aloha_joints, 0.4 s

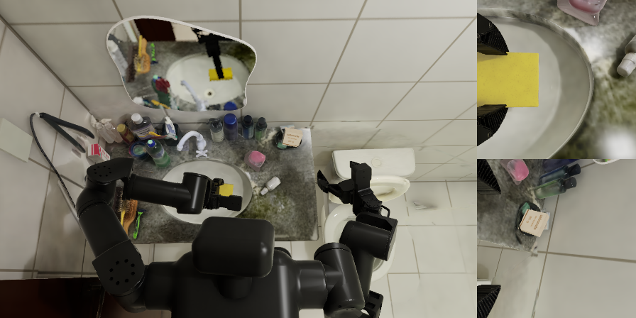R joints 23 -12 -30 -154 1 71 45, 369 -330 226, 78 22 -59, 27 -96 1, 105. L joints -74 36 -113 -125 47 65 15, 332 74 21, 34 -19 -92, -92 13 -37, 61. Camera 22 -18 1318, 33 1 -94, -1 -100 -1
[-1.288, 0.632, -1.981, -2.178, 0.813, 1.136, 0.266, 0.58, 0.404, -0.215, -0.523, -2.691, 0.024, 1.246, 0.792, 1.00]

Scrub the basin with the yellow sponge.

[-1.229, 0.695, -2.046, -2.096, 0.699, 1.039, 0.355, 0.43, 0.404, -0.215, -0.523, -2.691, 0.024, 1.246, 0.792, 1.00]
